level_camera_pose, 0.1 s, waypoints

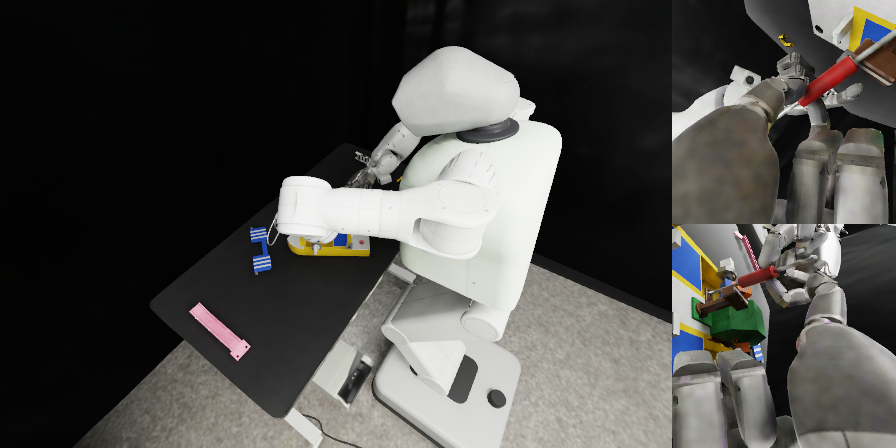R 54 794 863, -33 6 -94, 44 -87 -21, 92, tips -62 -46 199, -62 -158 197, -24 -79 96, -4 -83 91, 16 -88 80. L 27 783 803, 61 65 45, -63 5 77, 10, tips -40 85 192, -41 102 193, -25 76 100, -5 79 94, 14 83 85. Camera 935, 0 74 67, 100 0 0
R514699466467506406544413479092t500500500i500500500m500500500r500500500l500500500 L507696451561565545437505577010t500500500i500500500m500500500r500500500l500500500

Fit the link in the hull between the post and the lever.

R514699466467506406544413479095t500499500i501501500 L507696451560565546437505577000
